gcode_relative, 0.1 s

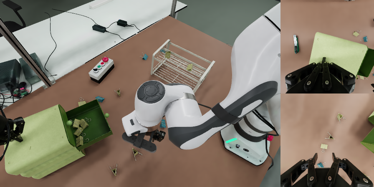R 290 -174 116, 0 -1 -100, 93 37 -1, 60. L 582 196 234, 0 -1 -100, -1 -100 1, 0. Camera 153 3 780, 40 -39 -83, -70 -72 0

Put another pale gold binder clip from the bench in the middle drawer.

T1 G91 G1 X-0.8 Y-0.3 Z-12.1
T2 G91 G1 X0.0 Y0.0 Z0.0 A0.0 B0.0 C0.0 S0.0
